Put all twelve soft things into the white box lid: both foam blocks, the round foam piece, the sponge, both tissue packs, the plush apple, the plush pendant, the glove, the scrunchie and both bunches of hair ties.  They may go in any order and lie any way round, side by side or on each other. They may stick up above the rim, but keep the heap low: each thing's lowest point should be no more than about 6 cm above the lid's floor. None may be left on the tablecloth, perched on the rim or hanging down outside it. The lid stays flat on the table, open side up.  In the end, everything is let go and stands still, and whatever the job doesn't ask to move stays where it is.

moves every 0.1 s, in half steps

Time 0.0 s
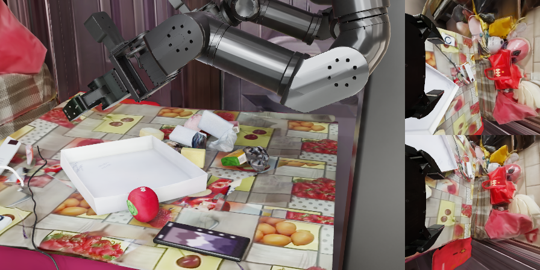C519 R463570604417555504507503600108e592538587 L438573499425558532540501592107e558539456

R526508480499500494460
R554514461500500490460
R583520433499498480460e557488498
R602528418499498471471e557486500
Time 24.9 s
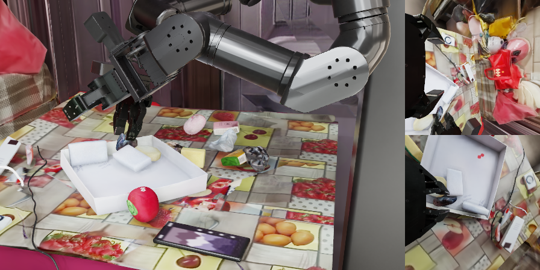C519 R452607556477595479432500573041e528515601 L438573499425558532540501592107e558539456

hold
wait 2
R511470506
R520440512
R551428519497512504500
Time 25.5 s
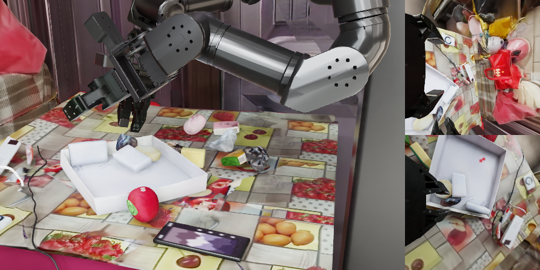C519 R456600559477596481434499575041e532516606 L438573499425558532540501592107e558539456

R586434529497524504500
R620472535496536499533
R624498534496546499533
R614538524494544497523
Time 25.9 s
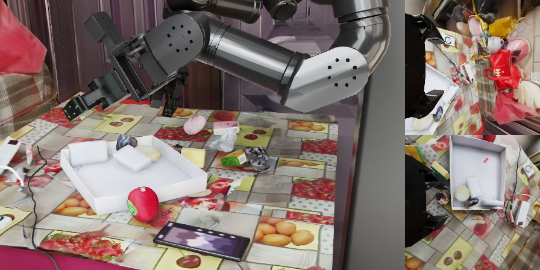C519 R476596567472595488456498590070e553527611 L438573499425558532540501592107e558539456

R588562517494538499507e611540493
R552564507496526499500e562514505
R527558507498514498500
R512532502500506498500
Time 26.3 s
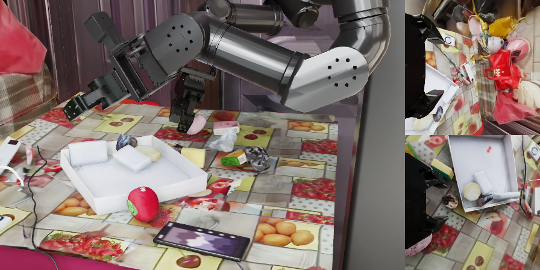C519 R485607569470595491471500596073e565532610 L438573499425558532540501592107e558539456

R510514502
R502502502
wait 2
R497516495
R491532492500498500500
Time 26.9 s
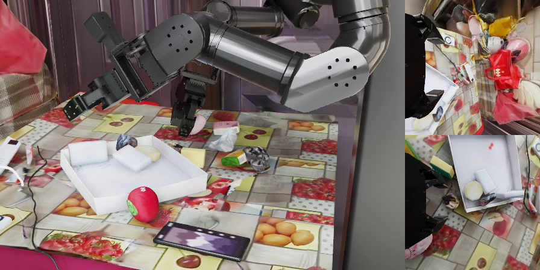C519 R485610569471595491471500596073e565532609 L438573499425558532540501592107e558539456

R490536490
R489532494
R489532496
R489532496
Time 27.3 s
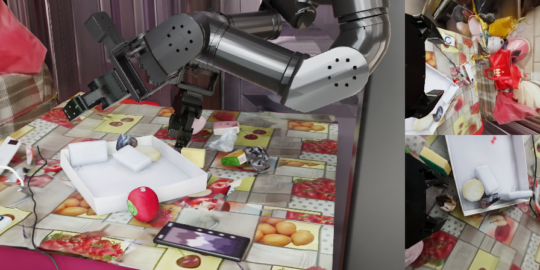C519 R483617567471595491470500596073e563532608 L438573499425558532540501592107e558539456

R492520499500500500460
R494512497500500500460
R494504499500500502460
R498504502500500500460
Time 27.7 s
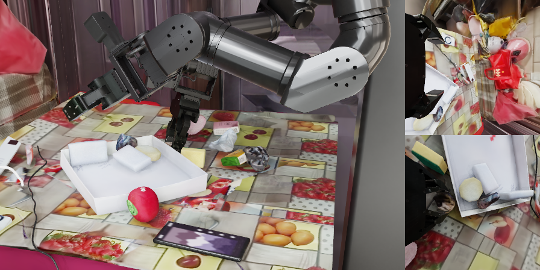C519 R481618567470595490470500596046e561532607 L438573499425558532540501592107e558539456

R504504503500500498460
R504504503502500498460
R504504503502500500460
R504504503
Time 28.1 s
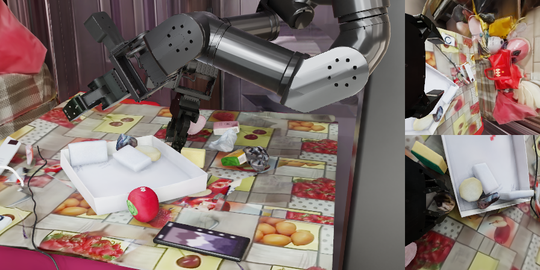C519 R481618567470595491471500596046e561532607 L438573499425558532540501592107e558539456

R506504503
R506504503
R502470500
R500438498
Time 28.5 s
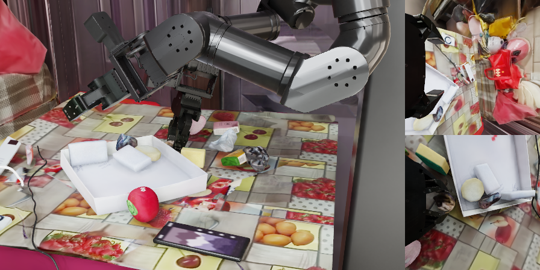C519 R483616567472596492470499596046e561532605 L438573499425558532540501592107e558539456

R471410479498520502490
R450402461497542504490
R440438437493546503490
R440478439494542501490e462504416
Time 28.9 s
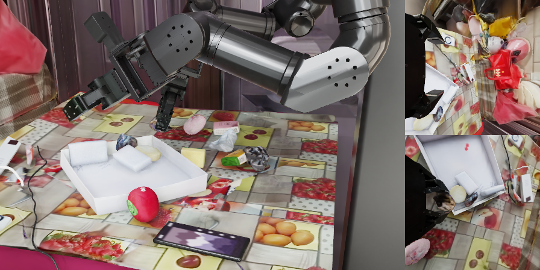C519 R473601559469595499496500600046e559536591 L438573499425558532540501592107e558539456

R455510456498526500490e458492464
R463518469500508500490
R475526479
R478528484
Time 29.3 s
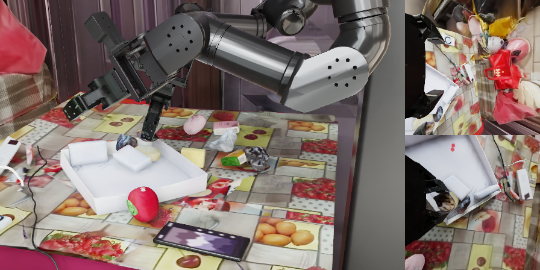C519 R467606553469595501504500600046e552534587 L438573499425558532540501592107e558539456

R489530492500500500519e477488518
R495526495500500500519e479488525
R499516508504500501516
R497504504502500500505
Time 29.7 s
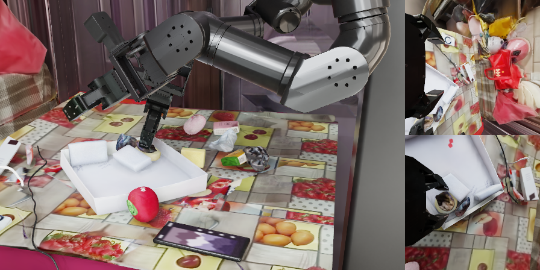C519 R466610552469595501504500600063e550533589 L438573499425558532540501592107e558539456

hold
hold
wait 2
R514474515
R527448529
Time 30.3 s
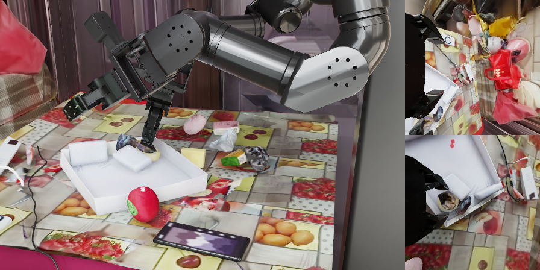C519 R468607554470595502504500600063e552533592 L438573499425558532540501592107e558539456

R545446567500496502500
R562458596500492502500e566496599
R574478621502488500525e573482618
R574488621502482502525
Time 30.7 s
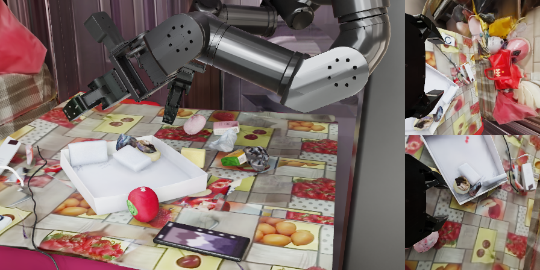C519 R480600573470595498497501600077e564531609 L438573499425558532540501592107e558539456

R575494617500482500518
R574498623502482500500
R568504611504484501500
R563508602504486501500
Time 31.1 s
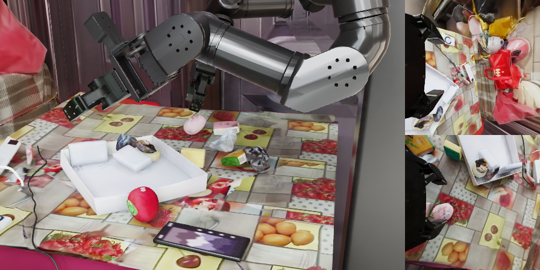C519 R494601596470595495485501599089e577521629 L438573499425558532540501592107e558539456

R547516567502490500500
R536524549502494500500
R520516514
R511506506
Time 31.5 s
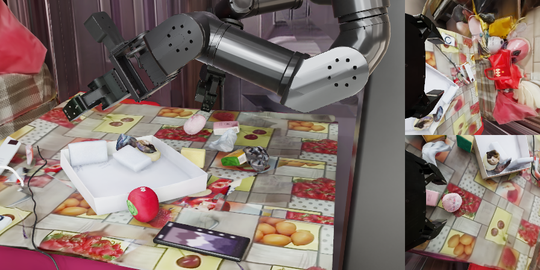C519 R499604604470595494481500598089e582515636 L438573499425558532540501592107e558539456

hold
hold
R496518497
R490536498
R489544496
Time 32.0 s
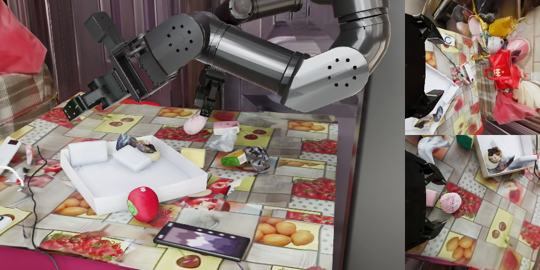C519 R499608604470595494481500598089e581516634 L438573499425558532540501592107e558539456

R486540498
R486538498
R486538498
R490526498500500500460
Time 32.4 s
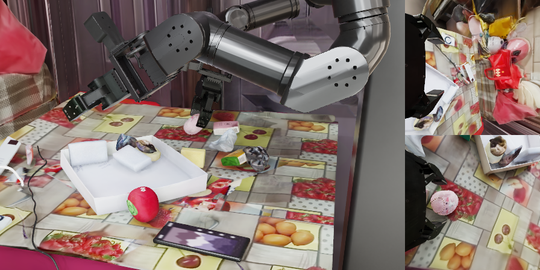C519 R496615604470595494481500598089e578519631 L438573499425558532540501592107e558539456

R494514499500500500460
R496506501500500500460
R498504500500500500460
R500502500500500500460
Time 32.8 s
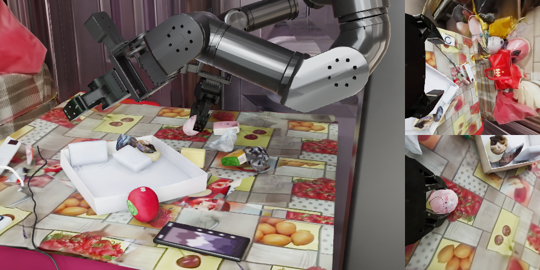C519 R496617603469595494481500598058e577520630 L438573499425558532540501592107e558539456

R500502500500502500460
R500502500500502500460
R500468498
R501434496
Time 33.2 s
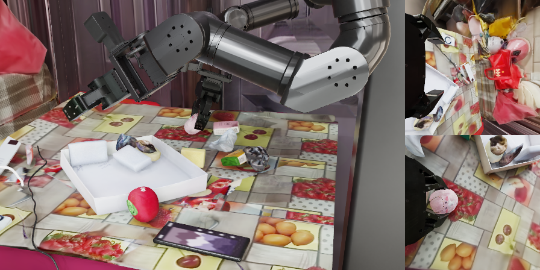C519 R497614603471595495482500598058e577520630 L438573499425558532540501592107e558539456

R484404465
R477398435500498502490
R466436391497496504490
R457472373499496504490
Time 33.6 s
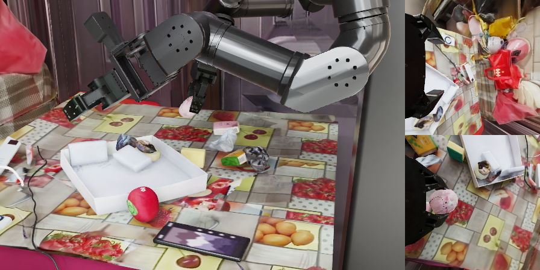C519 R492599589470595496481498598058e574523626 L438573499425558532540501592107e558539456

R462492355496496501490
R464498360
R465498362498496500490
R467498360
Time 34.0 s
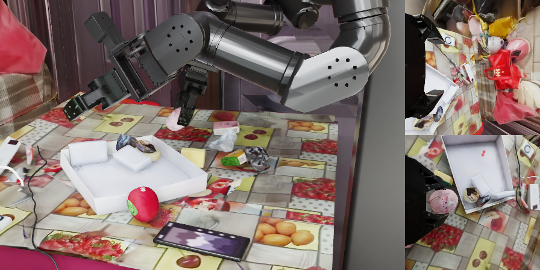C519 R486599561470595494479500598058e564532607 L438573499425558532540501592107e558539456

R466496366
R467498373e442504425
R473516398e448494450
R479536423502496502490
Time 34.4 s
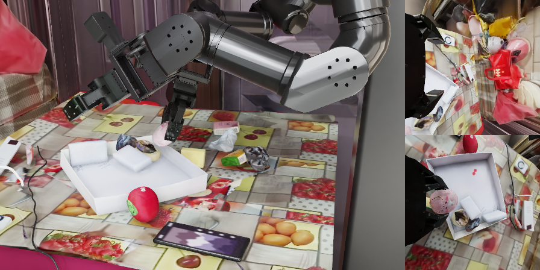C519 R480601538470595493479500598058e554534593 L438573499425558532540501592107e558539456

R489546458
R496544475
R497544493
R497542495e481492503
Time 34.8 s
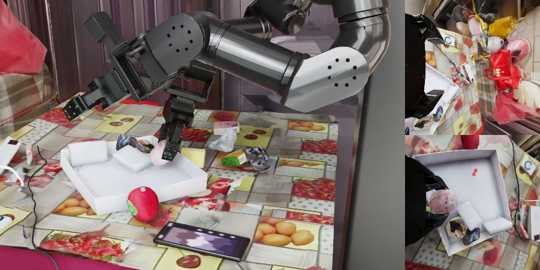C519 R479611533470595493478500598058e551533590 L438573499425558532540501592107e558539456

R498534498500500500521e481490507
R497528506502500500521
R499516504502500498518
R498504502500500500506
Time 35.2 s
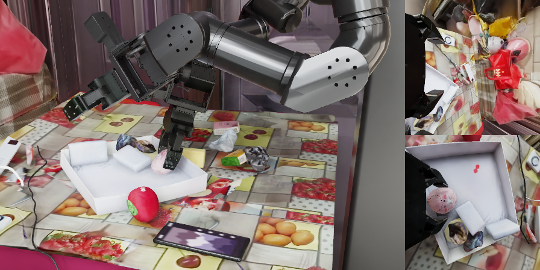C519 R479616533470595493478500598078e549532590 L438573499425558532540501592107e558539456

R496498499
hold
hold
hold
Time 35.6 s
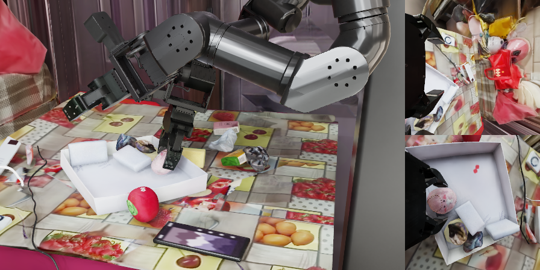C519 R479616533470595493478500598078e549532590 L438573499425558532540501592107e558539456

hold
hold
hold
hold
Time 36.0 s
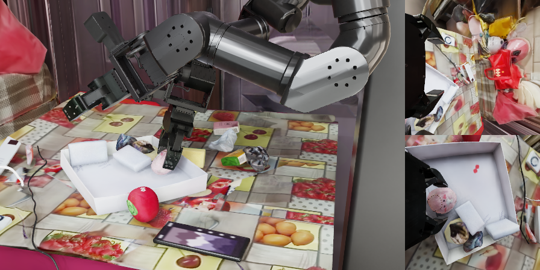C519 R479616533470595493478500598078e550532591 L438573499425558532540501592107e558539456

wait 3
R509468508
R518438515
R536428547500502500500
R556430577500506500500
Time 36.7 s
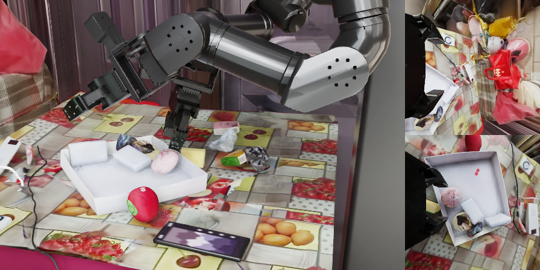C519 R482605537469595494478500598078e553533596 L438573499425558532540501592107e558539456

R567454605500508498500
R570474610498510500500e585486592
R573492618500512500500
R573500618500512498500
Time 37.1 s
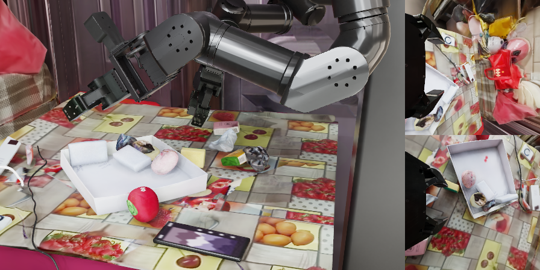C519 R497598562469595496486500599078e572529616 L438573499425558532540501592107e558539456

R573502618500514498500
R573502618500514498500
R575508619500512498500
R572510620500512498500
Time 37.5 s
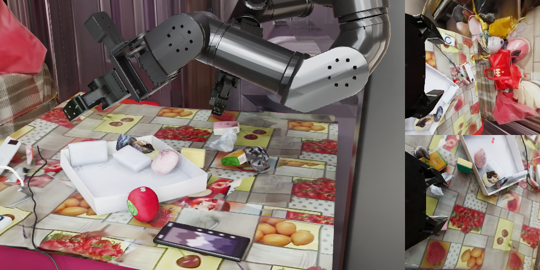C519 R510599586469595498495501600078e588518632 L438573499425558532540501592107e558539456

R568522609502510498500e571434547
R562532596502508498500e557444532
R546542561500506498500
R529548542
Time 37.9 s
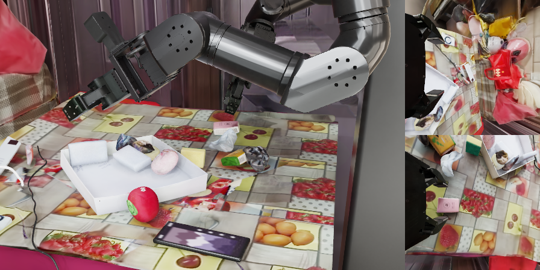C519 R519604601468595500499500600078e598508638 L438573499425558532540501592107e558539456

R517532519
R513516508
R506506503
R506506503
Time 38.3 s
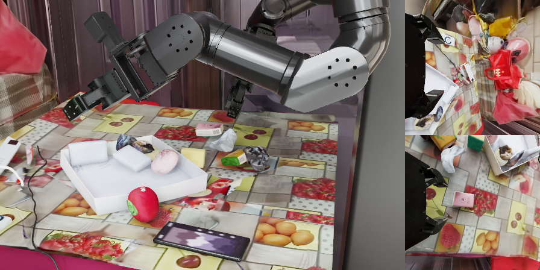C519 R520607603468595500499500600078e598508638 L438573499425558532540501592107e558539456

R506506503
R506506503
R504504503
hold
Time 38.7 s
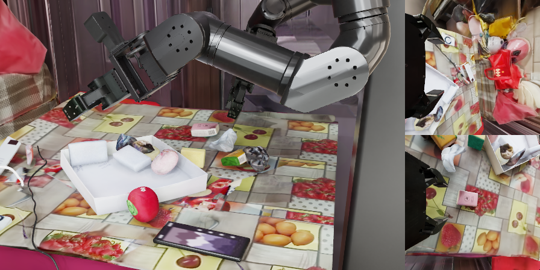C519 R521607603469595500500500600078e598509637 L438573499425558532540501592107e558539456

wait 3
R473504493500508498500
R444506486500514500500
R422510484499516504500
R427520489500516502500
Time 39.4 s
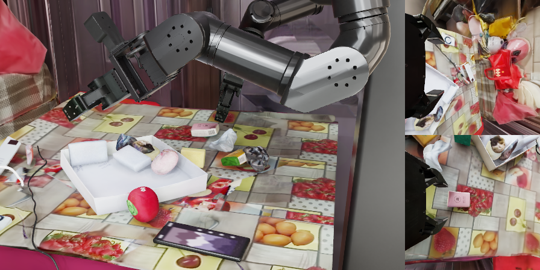C519 R511610601470595503509500600078e593516632 L438573499425558532540501592107e558539456

R445524490500510500500
R458524495
R472526499
R478528500
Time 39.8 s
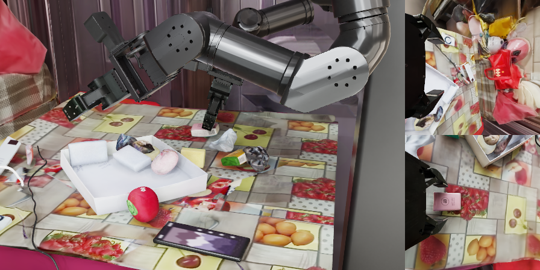C519 R504615600470595504512500599078e587522627 L438573499425558532540501592107e558539456

R486520500500500502460
R489512502500500502460
R496504501500500500460
R496500501500500500460
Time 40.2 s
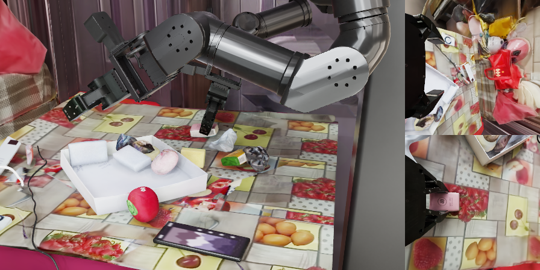C519 R503618600470595504512500599043e586523626 L438573499425558532540501592107e558539456

R498500502500500500460
R498500502500500500460
R498466500500500500460
R496434497
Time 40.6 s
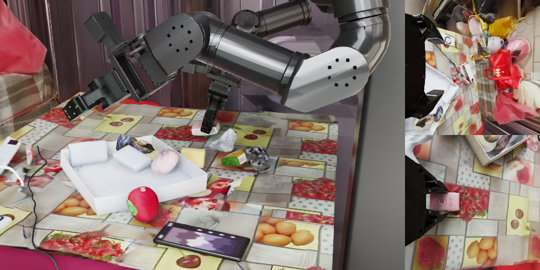C519 R504616600471596504513500599043e586523627 L438573499425558532540501592107e558539456

R481394478499488506490
R474376461499476508490
R457386432498466512490
R442402411496462513490
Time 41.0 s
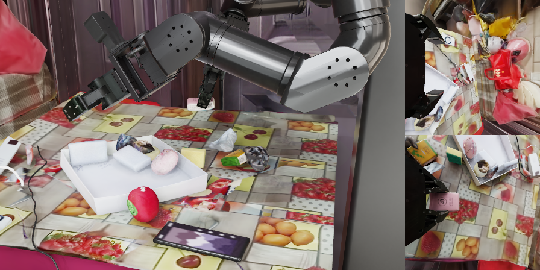C519 R500596593468595499499501600043e584519631 L438573499425558532540501592107e558539456

R439436386494458513490
R432458377496454513490e418530459
R436478369494450513490e408524456
R433488373494450513490
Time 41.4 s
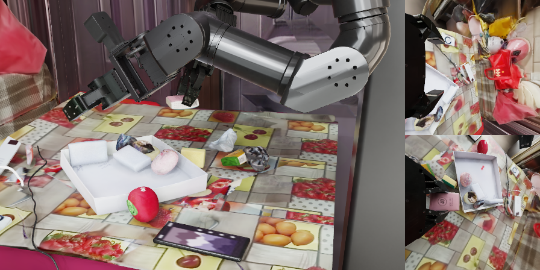C519 R487587565464591481462504593043e566523624 L438573499425558532540501592107e558539456

R438494380498450512490
R438494376496450511490
R438500378496452511490
R436506379498454512490
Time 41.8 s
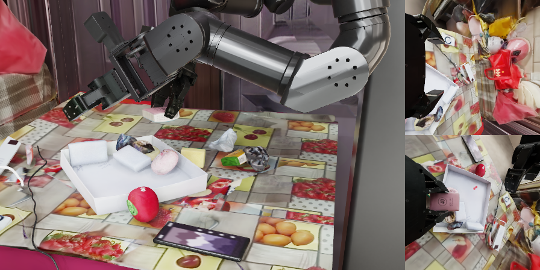C519 R475588540467588465433504574043e547522615 L438573499425558532540501592107e558539456

R444530391498460510490
R448550402498464510490
R465568433501472506490
R476570453501480506490
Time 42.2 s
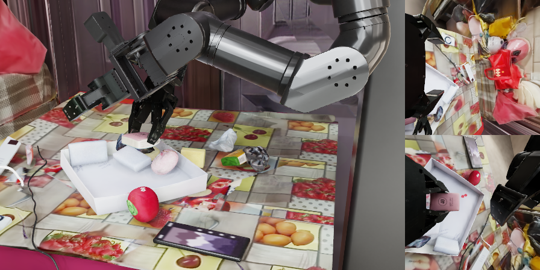C519 R467596522471585456418502558043e534519604 L438573499425558532540501592107e558539456

R486564477502490502490
R494554487
R495544493
R501544494
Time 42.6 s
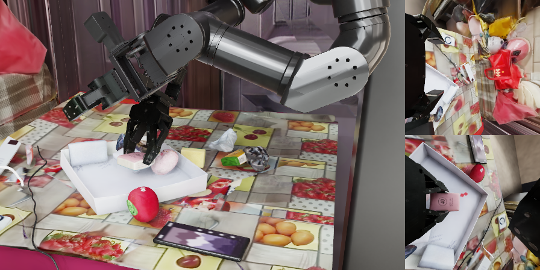C519 R464609519472585455416500554043e532520596 L438573499425558532540501592107e558539456

R503538496500498500525
R502530498500498500525
R500516500500500500521
R500506498500500500506
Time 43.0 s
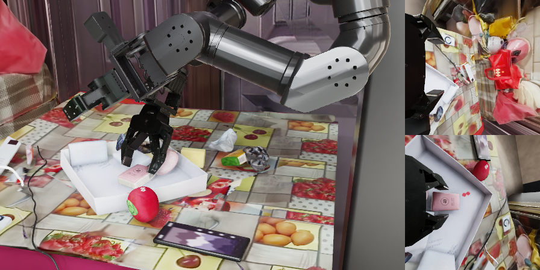C519 R465614519472585456416500554065e532521594 L438573499425558532540501592107e558539456

hold
hold
hold
hold
R507466509 L518500489499500496486
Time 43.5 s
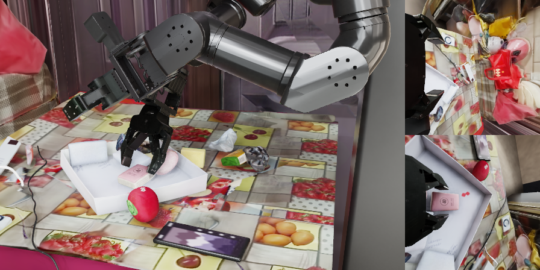C519 R465614518472585455416500554066e532522593 L438573499425558532540501592107e558539456

R513432520 L534500478497502493486
R511392544497510504500 L549502466494502489490e518488454
R512372561497522508500 L556504461493502484500e517484448
R515384588497532508500 L561502454489502482500
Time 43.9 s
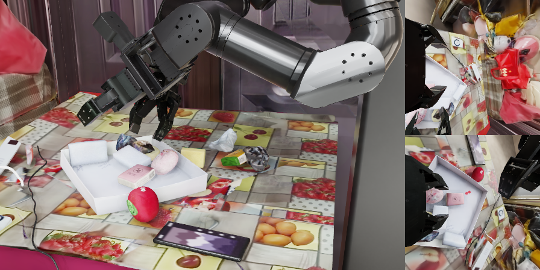C519 R468594530466585459422499563066e539519610 L448573493432566531542500591094e561536449

R521402599495538507500 L567502453487502480500
R521436621495544507500e608516570 L569510453488504478500
R522458630494546509500e618514559 L567520453488506476500
R527482639495550507500 L562534456486504473500e497486461
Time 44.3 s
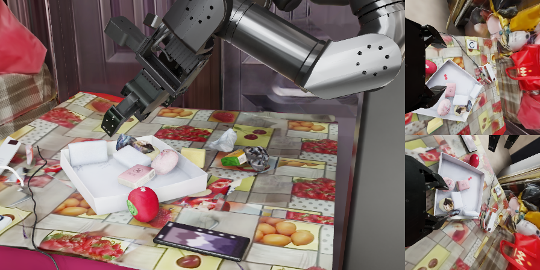C519 R471583551451582469442497582066e556521623 L461576485444578527544501590094e564534443

R522492640495552507500 L558540459486504473500
R522498644495552507500 L552552460486504475500
R524498644495552507500 L549562466486504473500
R524498644497548508500e593480524 L536568478488504476500
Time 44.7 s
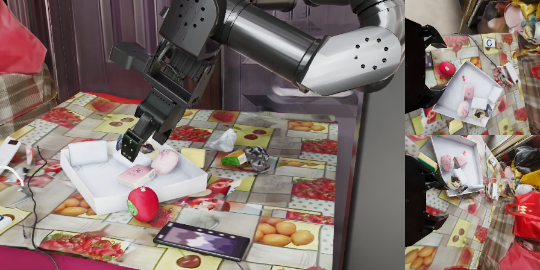C519 R475582584437577489481498598066e578518632 L473588477462590519547501588094e561532438

R522498642497546506500e582480516 L518564489491504482500
R521498634497538506500 L511558494494502487500
R519498625499532504500 L509550495494502489500
R517504600502522502500 L505542497495502491500
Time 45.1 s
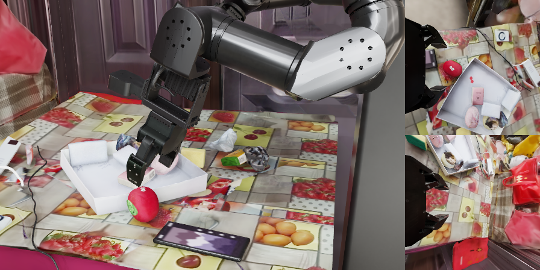C519 R478581607434575503505500600066e590513636 L475598476471594516548500588094e558532438

R511502575500514502500 L500536498497502493500
R507502540500506500500 L498520500
R503500517 L498506500
Le495496491
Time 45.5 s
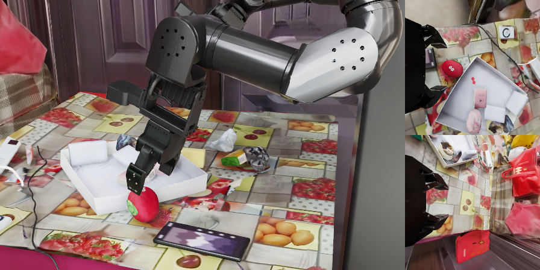C519 R480582616434574507511500599066e593511638 L475602476474595515549499587094e556533438

hold
hold
hold
hold
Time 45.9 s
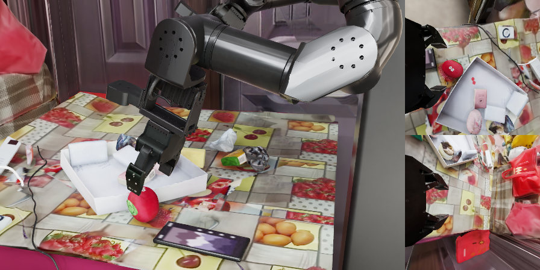C519 R480582616434574507511500599066e593511638 L475602475474595515549500587094e556532437

hold
hold
hold
hold
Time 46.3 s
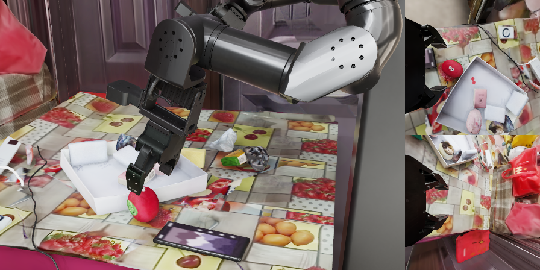C519 R480582617434574507511500599066e593510638 L475602476474595515549500587094e554531435

L498502502500530502490
L495506503500560502490
L498518500496558499492
L499528504496544497500
